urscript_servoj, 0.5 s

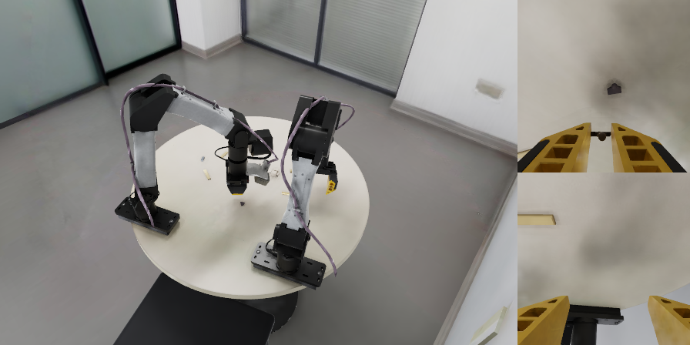R joints 3 108 74 -78 4 -9, 249 -230 75, -37 -9 -93, 23 -97 0, 67. L joints -52 101 64 -56 2 13, 176 3 51, -6 3 -100, -90 -43 4, 16. Camera -507 -349 877, 66 27 -70, 38 -93 0
servoj([0.0443, 1.8819, 1.2926, -1.3669, 0.0776, -0.1655]) # right
rq_move(74) # right
servoj([-0.9020, 1.7600, 1.1105, -0.9825, 0.0317, 0.2256]) # left
rq_move(211) # left

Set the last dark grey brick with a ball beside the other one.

rq_move(72) # right
servoj([-0.9337, 1.8758, 1.1698, -1.0226, -0.0105, 0.1844]) # left
rq_move(223) # left
